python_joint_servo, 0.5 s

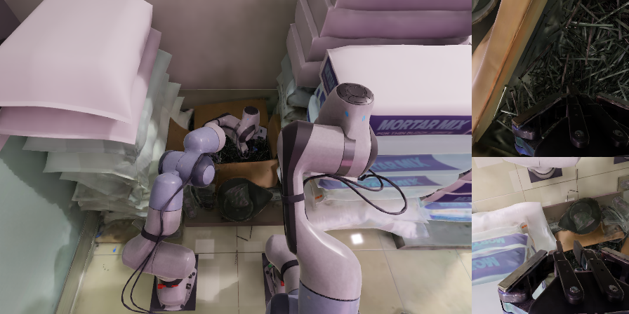R joints -16 -54 6 -113 6 66 1, 203 -242 721, 9 -1 -100, 17 99 0, 24. L joints -12 50 -23 -79 20 125 17, 635 -110 184, -1 -1 -100, 83 56 -1, 2. Camera -176 0 1379, 54 -3 -84, -2 -100 2
right.servo_j([-0.272, -0.945, 0.109, -1.978, 0.098, 1.148, 0.016])
right.gripper.move(0.024)
left.servo_j([-0.215, 0.864, -0.399, -1.384, 0.345, 2.186, 0.293])
left.gripper.move(0.002)

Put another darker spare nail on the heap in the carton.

right.gripper.move(0.025)
left.servo_j([-0.220, 0.859, -0.391, -1.387, 0.349, 2.186, 0.289])
